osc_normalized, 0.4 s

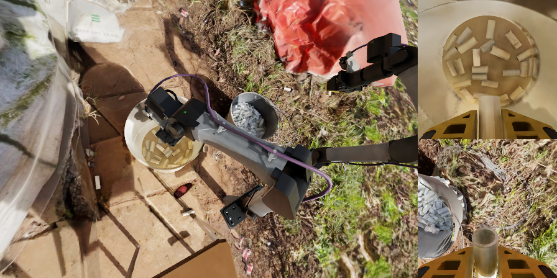R 251 -321 461, 21 -12 -97, -49 -87 0, 15. L 377 336 353, 20 9 -97, 38 -93 -1, 15. Camera 218 422 930, 13 -33 -93, -48 -85 24

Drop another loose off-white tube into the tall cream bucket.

[0.052, 0.162, 0.018, 0.027, 0.015, 0.076, 1.00, 0.000, 0.026, 0.037, 0.027, -0.016, 0.013, -0.19]
